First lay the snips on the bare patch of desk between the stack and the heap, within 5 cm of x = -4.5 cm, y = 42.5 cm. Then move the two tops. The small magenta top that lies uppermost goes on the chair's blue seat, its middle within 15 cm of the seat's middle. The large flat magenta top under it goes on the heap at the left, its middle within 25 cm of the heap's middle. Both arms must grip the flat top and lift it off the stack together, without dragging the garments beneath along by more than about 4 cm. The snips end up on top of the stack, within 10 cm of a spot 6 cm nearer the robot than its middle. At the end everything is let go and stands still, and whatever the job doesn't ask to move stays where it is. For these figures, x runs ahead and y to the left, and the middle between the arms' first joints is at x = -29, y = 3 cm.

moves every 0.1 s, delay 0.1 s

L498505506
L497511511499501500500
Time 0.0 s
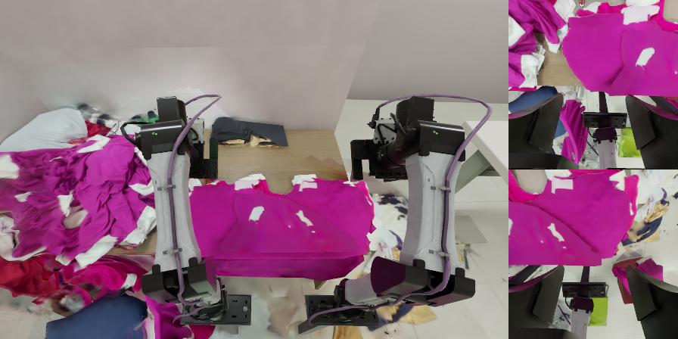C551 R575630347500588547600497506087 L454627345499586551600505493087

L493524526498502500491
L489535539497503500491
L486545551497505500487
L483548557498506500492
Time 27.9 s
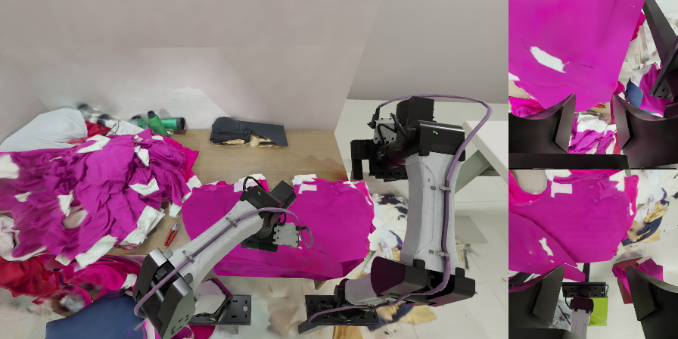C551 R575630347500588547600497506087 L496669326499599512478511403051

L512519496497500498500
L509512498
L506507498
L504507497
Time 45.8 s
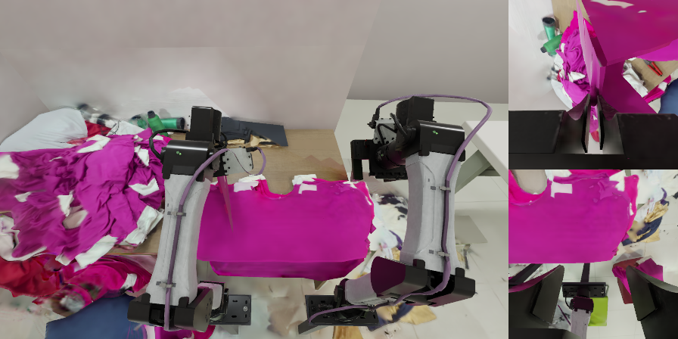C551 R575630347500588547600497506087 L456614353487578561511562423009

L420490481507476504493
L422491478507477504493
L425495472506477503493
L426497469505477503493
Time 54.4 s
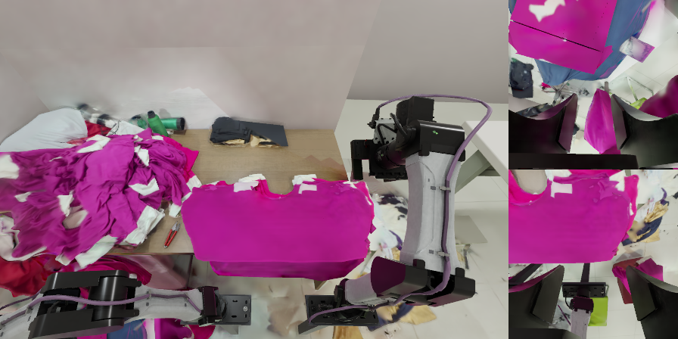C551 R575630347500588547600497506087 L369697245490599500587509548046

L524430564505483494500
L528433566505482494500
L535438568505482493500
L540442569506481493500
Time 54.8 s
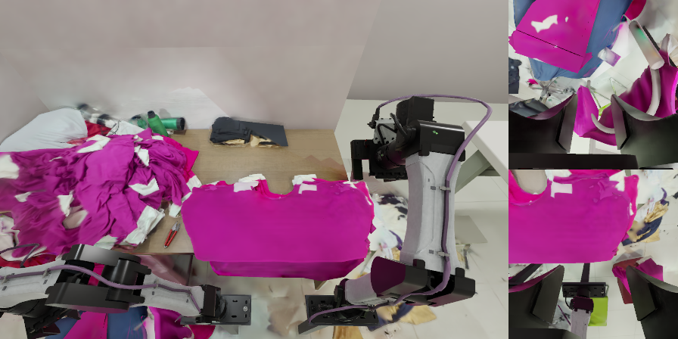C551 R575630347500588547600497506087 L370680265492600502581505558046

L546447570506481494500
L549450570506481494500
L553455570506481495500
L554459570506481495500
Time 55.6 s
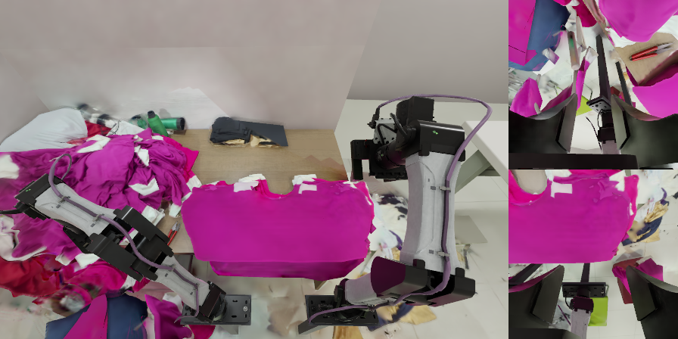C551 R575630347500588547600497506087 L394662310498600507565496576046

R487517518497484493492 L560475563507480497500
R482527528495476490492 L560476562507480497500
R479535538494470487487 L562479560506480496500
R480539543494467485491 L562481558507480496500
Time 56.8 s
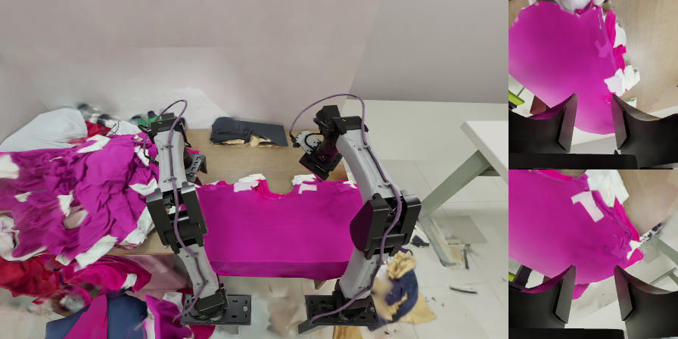C551 R555662369495597525552482583053 L456661365501598519532482593046

R490542531498462484500 L543543528503481497500
R492546526497463484500 L533539524504483498500
R495542518496469486500 L517524519504487500500
R498536513496475489500 L506512514504490501500
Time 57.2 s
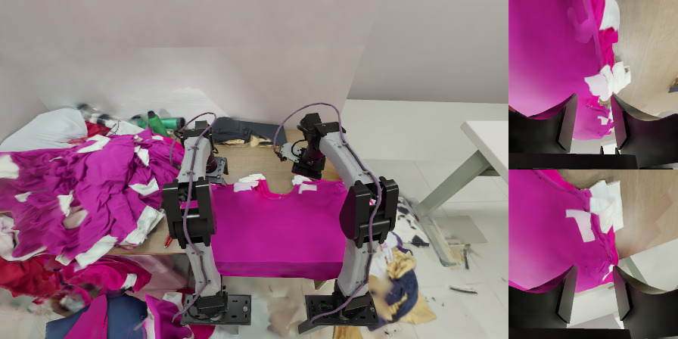C551 R552674377499598521517479596050 L472673372502598519519481596046

R500523508498484492500 L500506509503494501500
R501514505499490495500 L499505502501496501500
R501511502498494496500 L499505499
R501510500498496497500 L500505497
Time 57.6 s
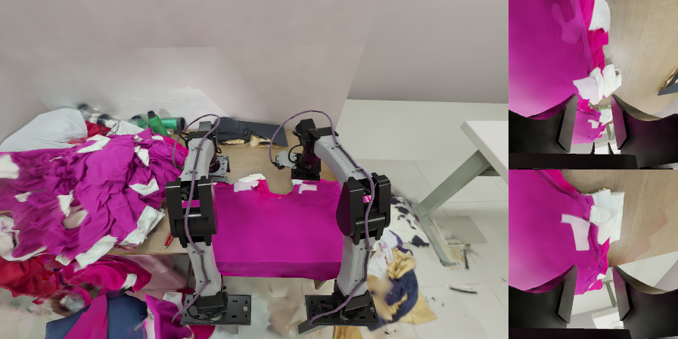C551 R553679379501598521501479598050 L474674375501597523513477596046

R501510498497498497500 L500504497
R501510498497498497500 L500505497
R501510497497499497500 L500503497
R501509497497499498500 L500501498
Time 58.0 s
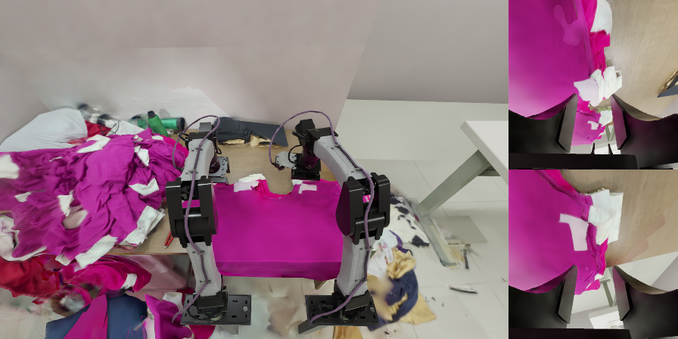C551 R553680380502598521499479598050 L474676375500597522512478597046

R501505498
hold
hold
hold
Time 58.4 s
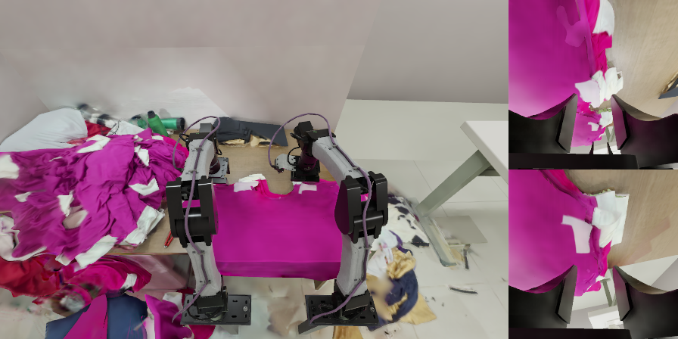C551 R553682379503598519498481598050 L474676375500598522512478597046

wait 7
R500503500 L500503500
R500508500499500500500 L499507499499500500500
R501519498495500500500 L498517498496500500500
R501528497493500500500 L497523499495500500500
R501527497493500500500 L497524499495500500500
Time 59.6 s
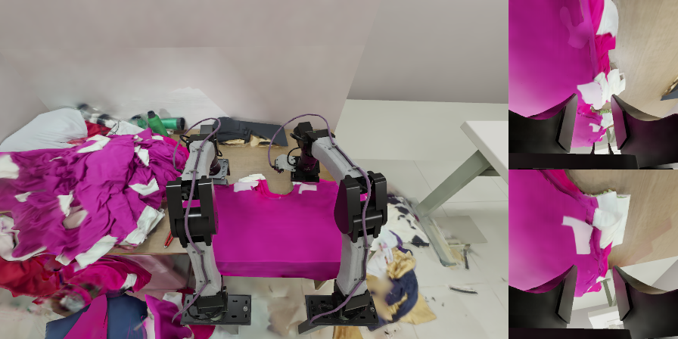C551 R553684379504598517498483599050 L474678374500598521512479597046

R501524497495500500500 L496529499493500500500
R500520497496499501500 L496529499493500500500
R500519497497499501500 L495527499494499500500
R500519497496500501500 L495524499495499500500
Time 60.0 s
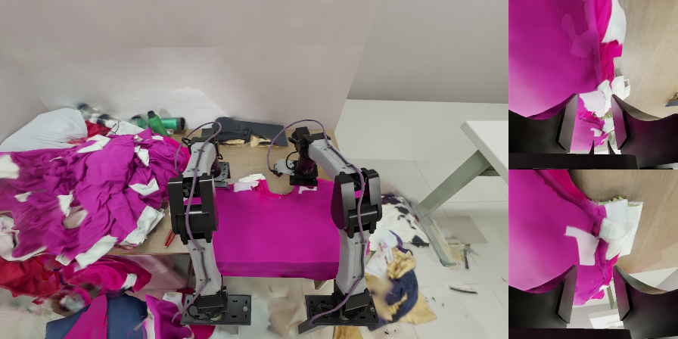C551 R553690379505599512497488599050 L474683374500599516512484598046

R500516496497500501500 L496519499496500500500
R500515497497500501500 L496519500496500500500
R501514497 L497520499496500500500
R500515497 L496522498496500500500
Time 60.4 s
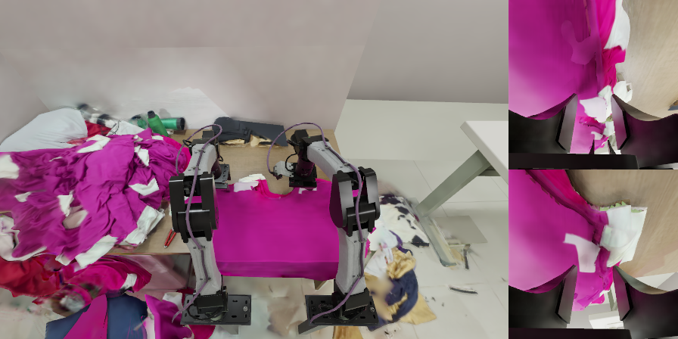C551 R553693379505599511497489599050 L473686374500599516512484598046

R501514496 L497520497496500500500
R501513496 L497518498496500500500
R500512497 L497517499497500500500
R501510497 L496516499497500500500
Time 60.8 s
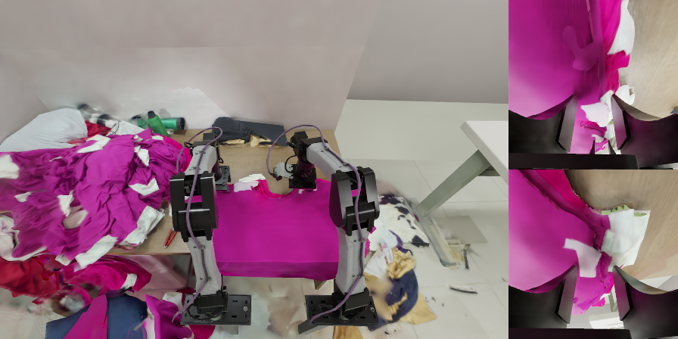C551 R553695379505599511497489599050 L473688374500599515512485598046

R500509496 L496515498496500500500
R501508496 L497513499496500500500
R501508496 L497512499496500500500
R501507496 L497511499497500500500
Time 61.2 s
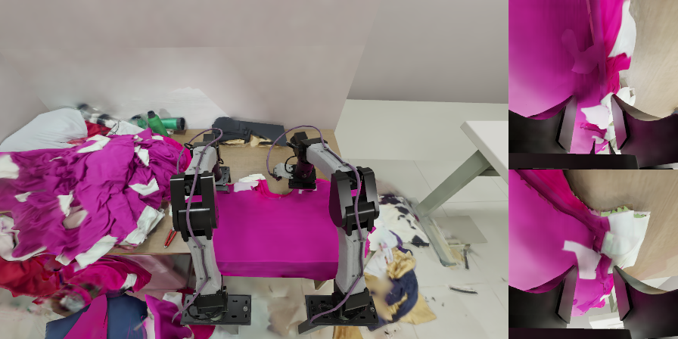C551 R553695379505599511497489599050 L473689374500599515512485598046

R501507496 L497510500
R501507496 L497508500
R500506496 L497506500
R500505496 L498504500
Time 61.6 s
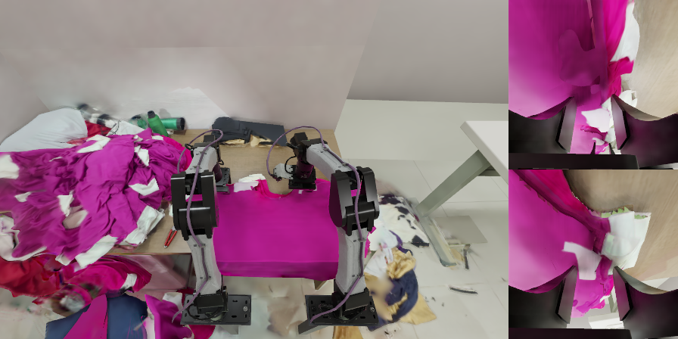C551 R553696379505599511497489599050 L473690373500599514512487598046

R500504496 L497503500
R500504496 L498502501
R500503496 L498502501
R500503496 L498501501
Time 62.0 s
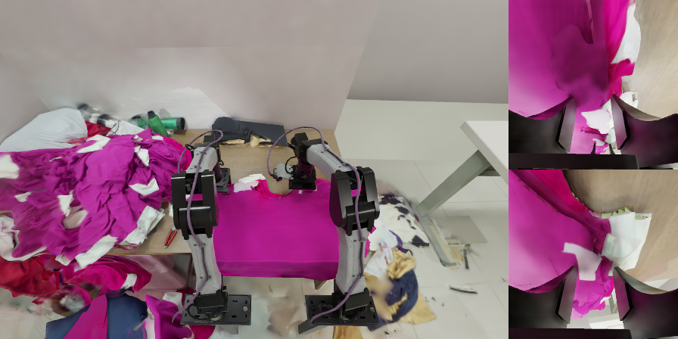C551 R553697379504599511497489599050 L473691374500599513512487598046

R500502496 L498501500
R500502496 L498501500
R500502496 L498501500
R500502497
R500502497
R500502497
R500502497
R500502497
R500501497
R500501497
R500501497
R500501497
R500501497498500500460 L499501499499500501460
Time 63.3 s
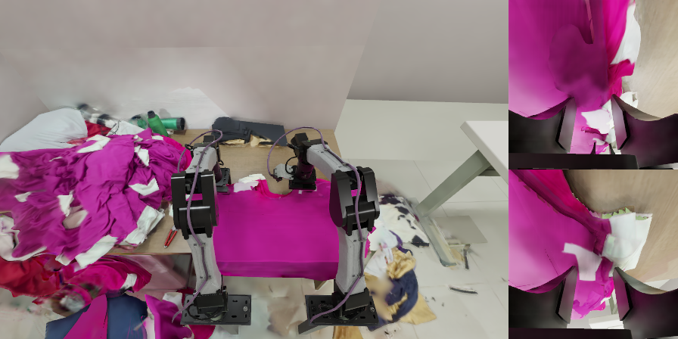C551 R553697379504599511497489599049 L473691374501599513512487598046

R500501497498500500460 L499501499499500501460
R500501500500500500467 L499503498499500501470
R501502498499500500490 L500502493497500501491
R501500499500500500492 L500500493498500501491
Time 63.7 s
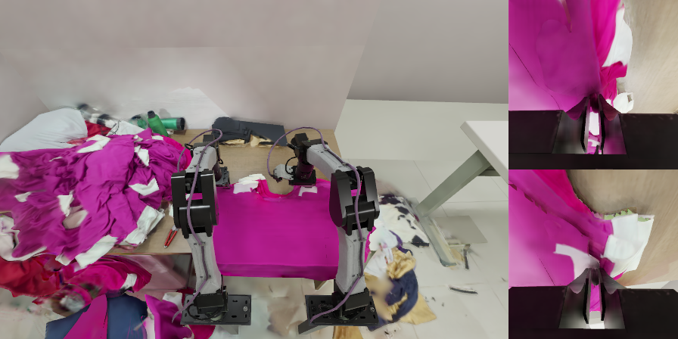C551 R553697378504599510496490599009 L473691376500599515512485598010

R501499500500500500492 L501500493498500500491
R501499501500500500492 L501500493
L501500493
L501500494
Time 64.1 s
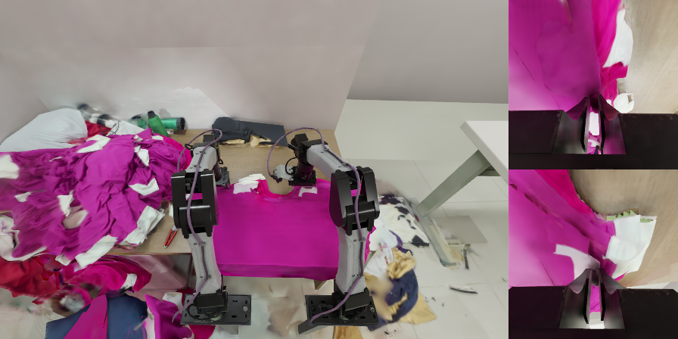C551 R553697378503600509496491600009 L473691375500599515512486598010

R501498501 L501500494
R501499501 L501499495
R501499502 L501500495
R501498502 L501499495
R501499502 L501499495
R501498502 L500499496
R501498502 L501500496
R500499503 L500499497
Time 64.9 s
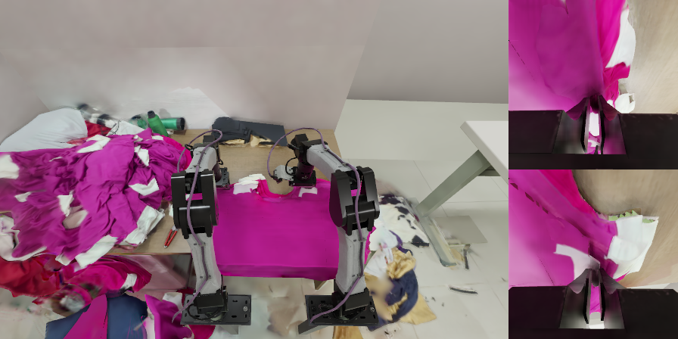C551 R553697377503600508496492600009 L473691375500599514512486598010

R500498503 L500499497
R500498503 L501499497
R500498503 L500500497
R500499503 L500500497
R500499503 L500500497
R500499503 L500499498
R500499503 L500500498
R500499503 L500500498
R500499503 L501500498
R500499503
R500499503
R500499503
R500499503
R500495502503501500493 L500496498500500500492
R500491502504500500493 L500492498501500500492
R500481501506499500493 L500483498504499500492
R500472500509499500493 L500474498507498500492
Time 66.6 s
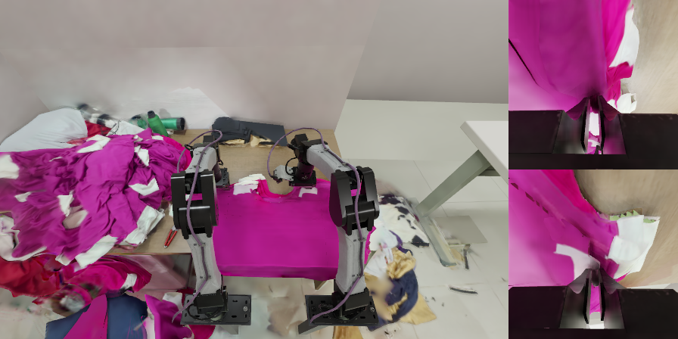C551 R553697377503600508495492600009 L473691373500599513511487599010

R499458499513498500493 L500461499511498500492
R499444500517498500493 L500450503515497501492
R498432503520497500493 L500442507518496500492
R498426505523496500493 L499439511521495500492
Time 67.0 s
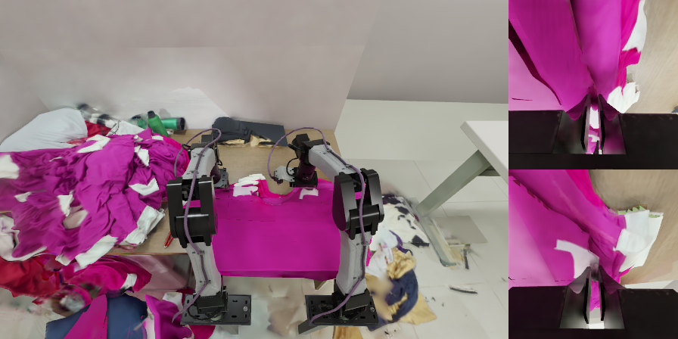C551 R553693374502600510494491599009 L473684369499599516510484598010

R499431504522496500493 L500445513520495500492
R500438504520496499493 L500451515519496499492
R500449504517496498493 L500460518517497499492
R500457504515496497493 L500466520516497499492
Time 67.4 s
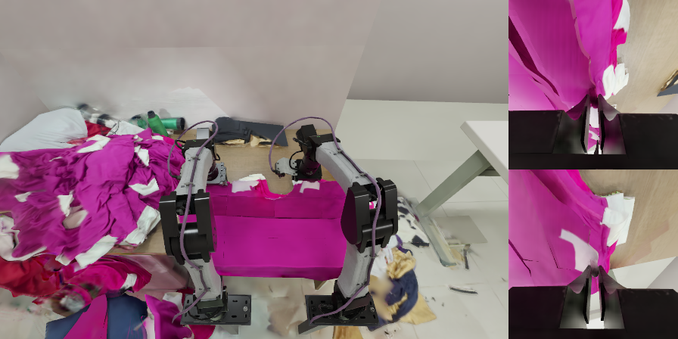C551 R552680375500598522493478597009 L473672366498597525507475597010

R501463504514496497493 L500471522515497499492
R501465505513496497493 L500474524515498499492
R501467505513497497493 L500475525515498499492
R501468505512497497493 L499476526515498500492
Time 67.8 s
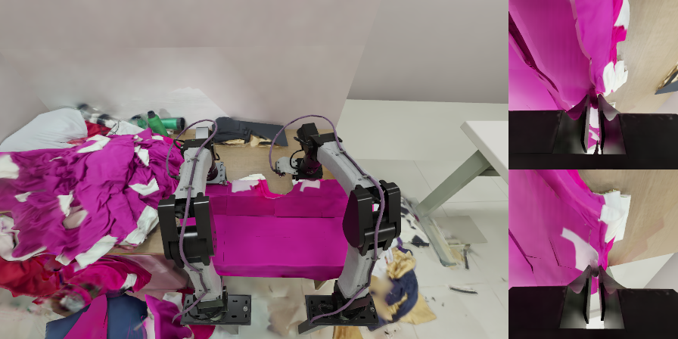C551 R552678374499597523493477597009 L473670365498597525506475597010

R501468505512497497493 L499476525515498500492
R500468505512497497493 L499476526515499500492
R501470505512497498493 L500477525515499500492
R501477505509498498493 L499480525514499500492
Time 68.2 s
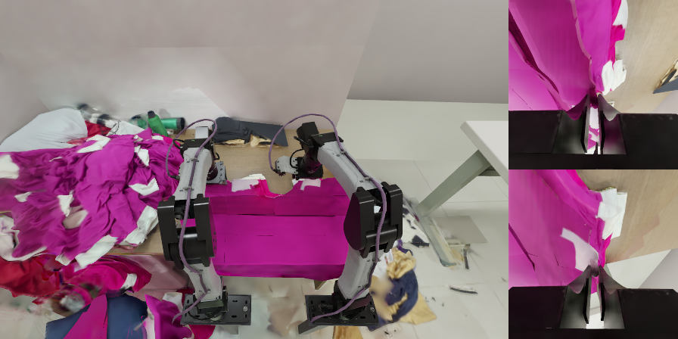C551 R553674374501596527491473596009 L473669365498596527505473596010

R500486506506498499493 L500484523512500500492
R499496505503499499493 L500488519509500499492
R499500504 L500491515507500499492
L501495511505500499492
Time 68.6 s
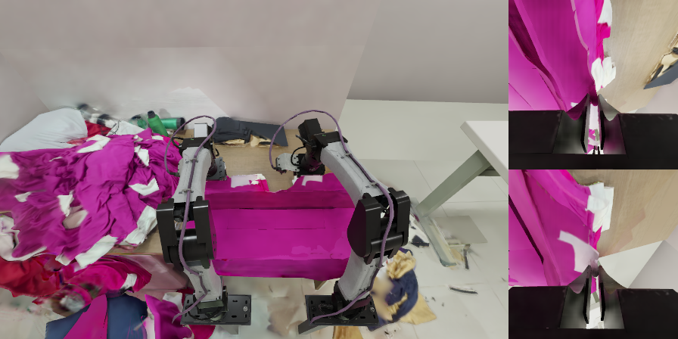C551 R553670376502594534490466594009 L473666369497594534505466594010

L501497507503500499492
R499502498 L501498505
R499502498 L501499503
R499502498 L501499503
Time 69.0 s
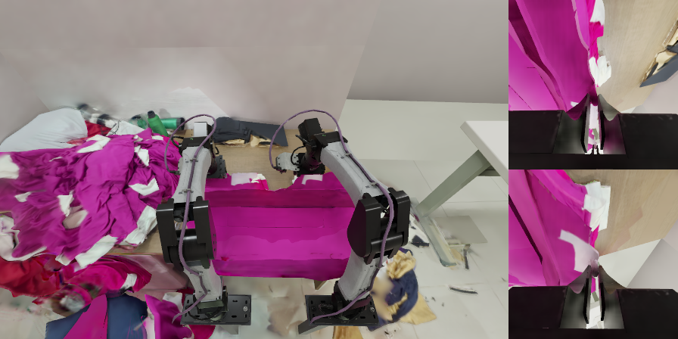C551 R553669377502594535490465593009 L473665370498593537505464593010

R500502498 L500500502
R499502498
R499502498
R499502498
R500502498
R500502498
R499502499
R499502499
R499502499
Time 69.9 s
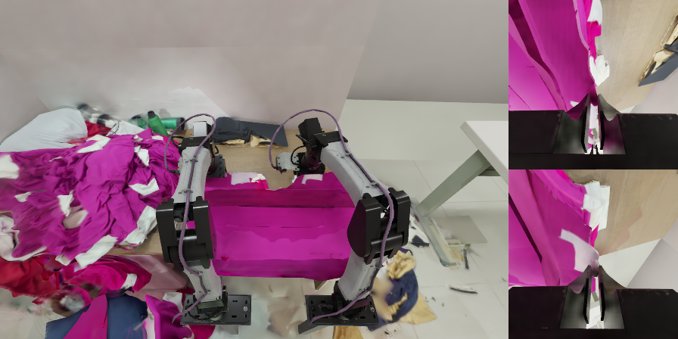C551 R553669377502594535490465593009 L473665371498593537504463593010

R499503499
R499503499
R499497497501500501493 L500495498502501500492
R499490496504500501493 L500489497504501500492
R499474491509501501493 L500473494509501501492
R499459486514502501493 L500458490515502501492
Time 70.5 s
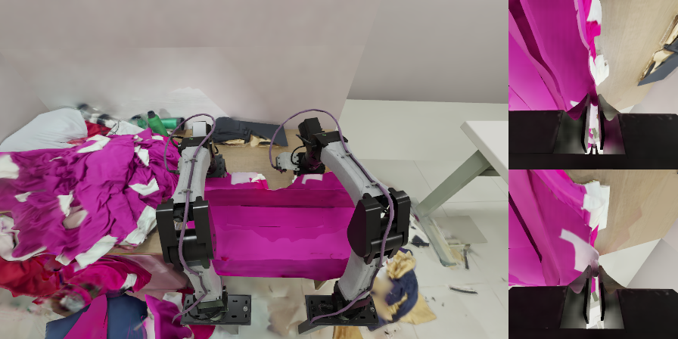C551 R553669377502593536490465593009 L473664371498592538504462592010

R499438478521502501493 L499439486521502501492
R499425476526503501493 L499430483525503501492
R500421477529503500493 L499428485527504502492
R500423480529505499493 L500429487527505502492
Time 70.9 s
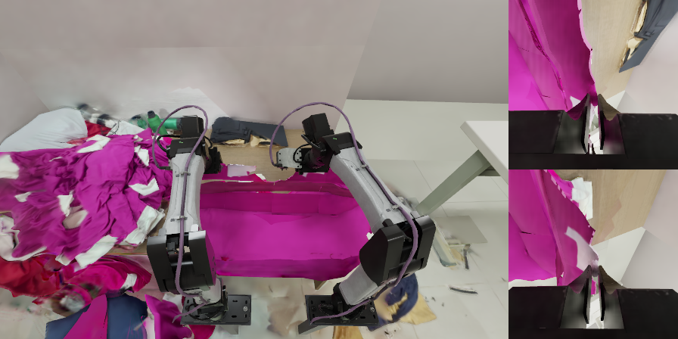C551 R551651371500585553491448585009 L472646367497582557504443582010

R499426485529505499493 L498429491527505502492
R497425490530506500493 L496426495528505502492
R494418496532505501493 L493418500531506502492
R493410500535505501493 L492410502534506503492
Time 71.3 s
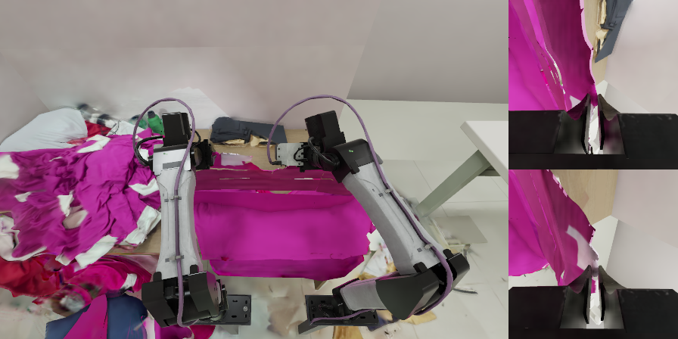C551 R548632367501570572490429569009 L468628363497567574503426567009

R494413502534505502493 L493413503533506503492
R497419502531506501493 L495420503531506504492
R501434502526506501493 L499436503525506504492
R503445501522505501493 L502449502521505504492
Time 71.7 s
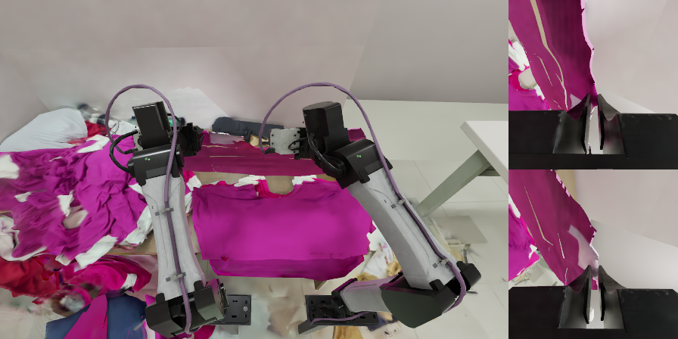C551 R543612369500549587491413549009 L463609365497546589503411546009

R505462501516505501493 L505462501516505504492
R506470500512504501493 L506471500512504503492
R506475499510503501493 L506474499511503503492
R505478499509502501493 L505475499510503503492
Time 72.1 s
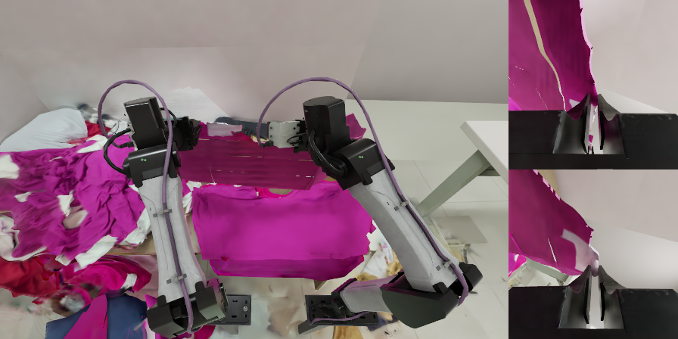C551 R543605370503541591491409541009 L463605366499540592504408540009

R504481499508502501493 L505476499510503503492
R504481499508502501493 L504476499510503503492
R503483499507501501493 L504479499509502503492
R502487498505500501493 L503483499507501503492
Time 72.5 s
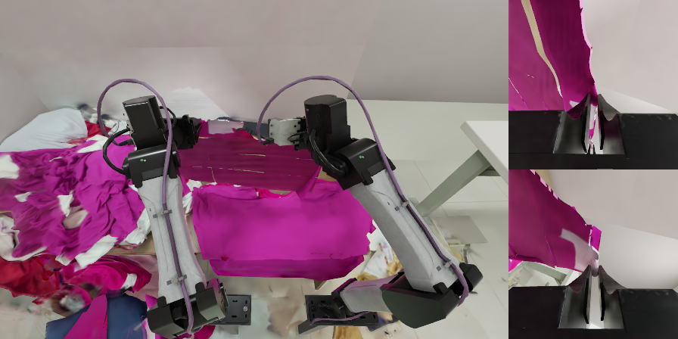C551 R543603371504538592492408538009 L463602366500536593505407536009

R502491497504500501493 L502489499505501502492
R501495497 L501495500
hold
R499504501 L500504501
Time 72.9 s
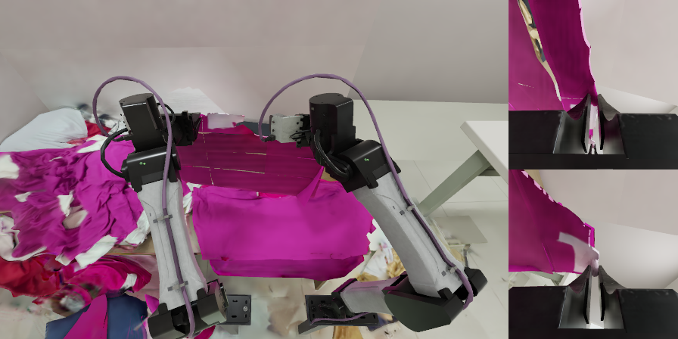C551 R544599370504533594493406533009 L464598366501530595507405530009

R499505502 L499505501
R499505501 L499505501
R499505501 L499505501
R499505501 L499505501
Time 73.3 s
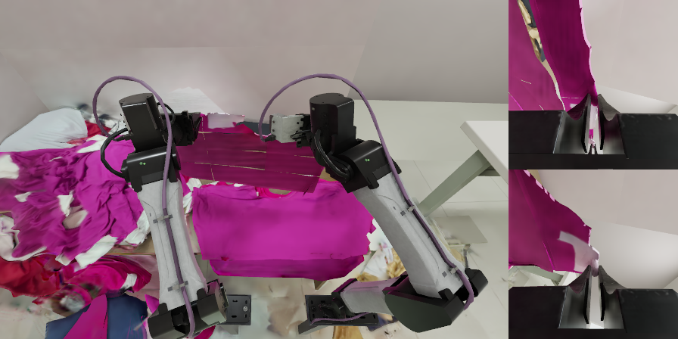C551 R544599370504533594493406533009 L464598366501530596507405529009

R499505501 L499505501
R499504501 L499505501
R499503501 L499505501
R499503500 L499505501
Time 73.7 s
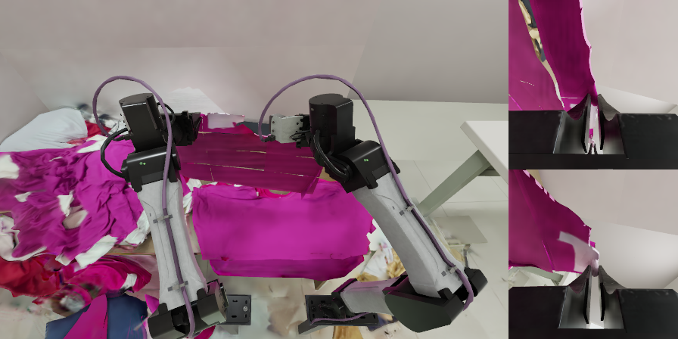C551 R544599370504533594493406533009 L464598366501530596508405529009

R499503500 L499505501
R499503501 L499505501
R499502500 L499504501
L499504501
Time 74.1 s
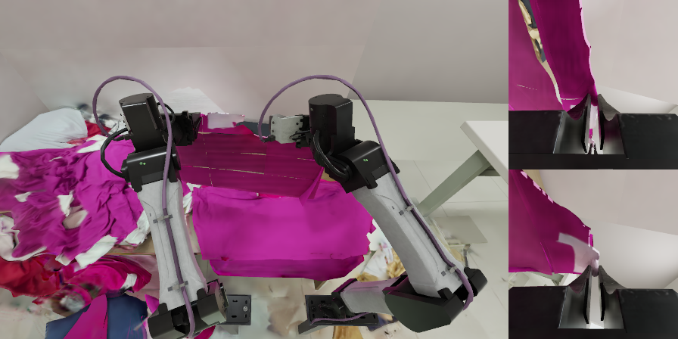C551 R544599370504533594493406534009 L464598366501530596508405529009

L500504501
L500504501
L500504501
L500504501
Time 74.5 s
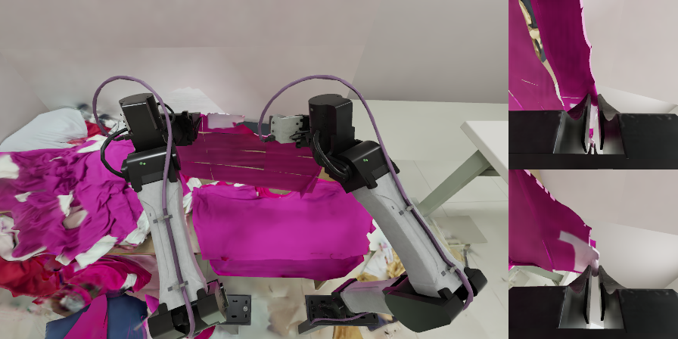C551 R544600370504533594493406534009 L464598366501530596508405529009

L500504501
L500504501
L500503501
L500502500
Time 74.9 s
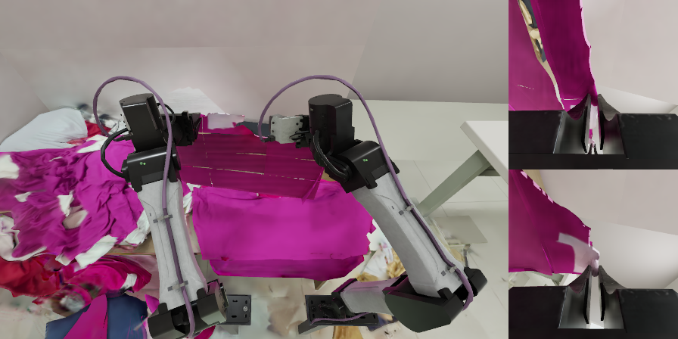C551 R544600370504533594493406534009 L464598366501530595508405530009

hold
hold
hold
hold
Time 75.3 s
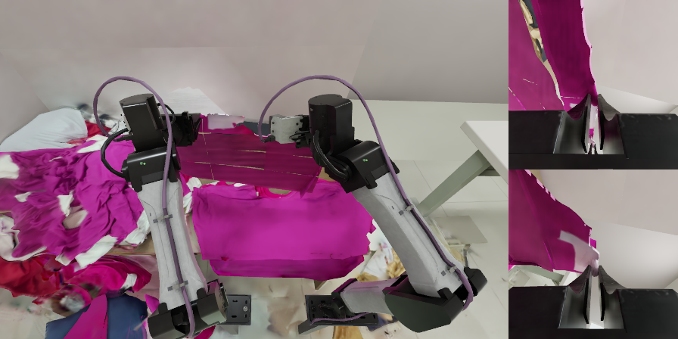C551 R544600370504534594493406534009 L464598366501530595508405530009

hold
hold
hold
hold
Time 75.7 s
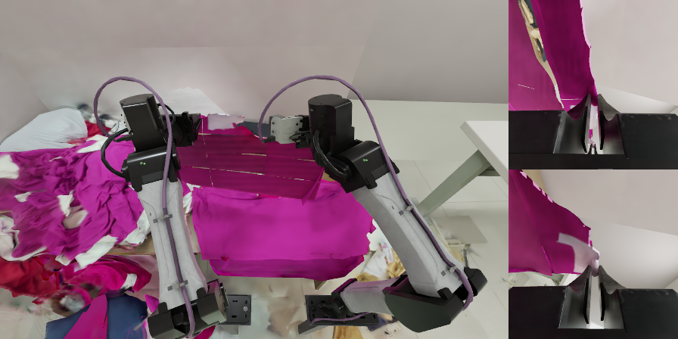C551 R544600370504534594493406534009 L464599366501531595508405531009

hold
hold
hold
hold
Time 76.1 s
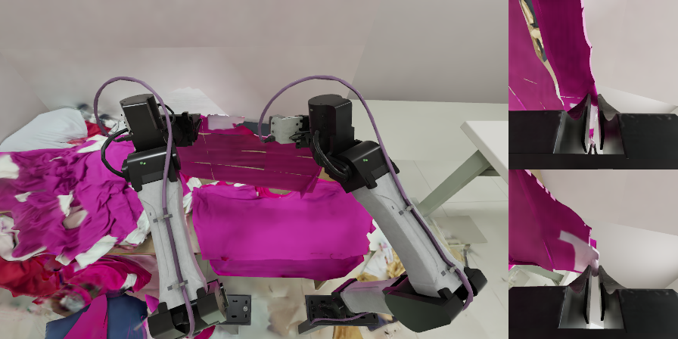C551 R544600370504534594493406534009 L464599366501531595507405531009

hold
hold
hold
hold
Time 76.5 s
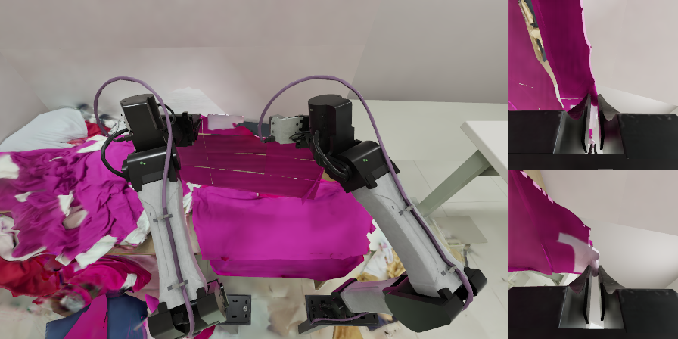C551 R544600370504534594493406534009 L464599366501531595507405531009

hold
hold
hold
hold
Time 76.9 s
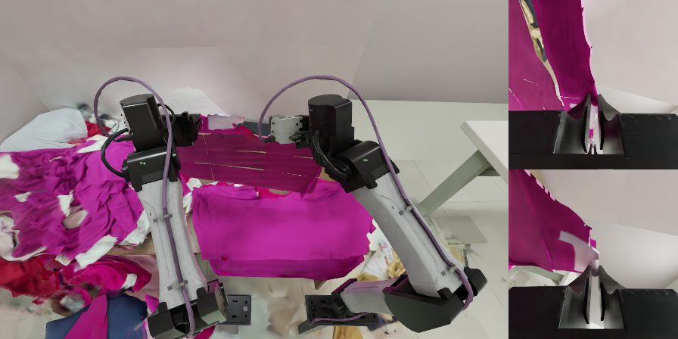C551 R544600370504534594493406534009 L464599366501531595507405531009

hold
hold
hold
hold
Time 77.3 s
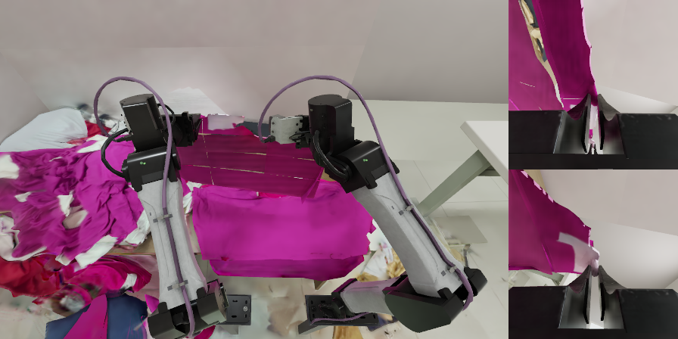C551 R544600370504534594493406534009 L464599366501531595507405531009

hold
hold
hold
hold
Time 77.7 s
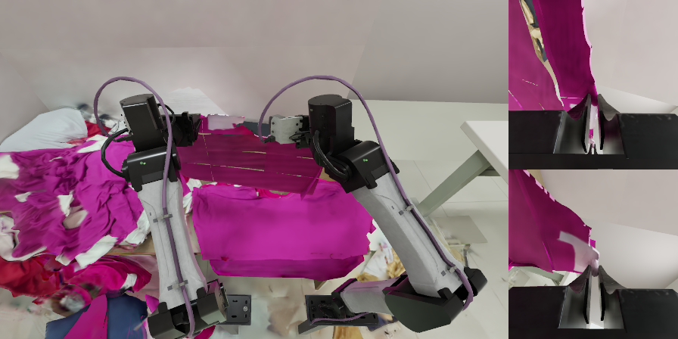C551 R544600370504534594493406534009 L464599366501531595507405531009

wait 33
R494498503501499501493 L494497501501499501493
R487497505502499502493 L488493501503499502493
R471495511506498504493 L472485502506497504493
R459492517510497506493 L461477503510497506493
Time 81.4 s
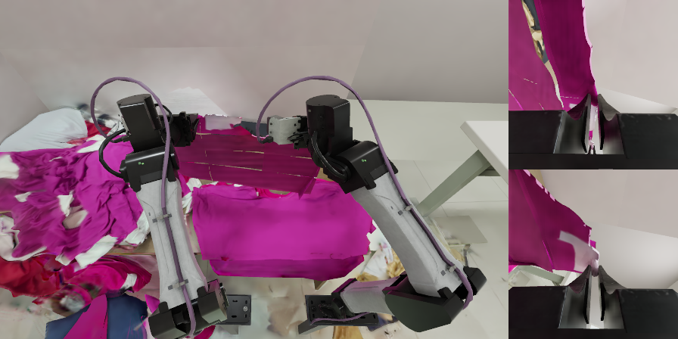C551 R541600370502534594493406534009 L461599366498531595507405531009

R446490523514497509493 L449467504514497510493
R440489527516498511493 L443460505517498513493
R435493530516499513493 L441458505518499515493
R435496531516500514493 L442460506517500517493
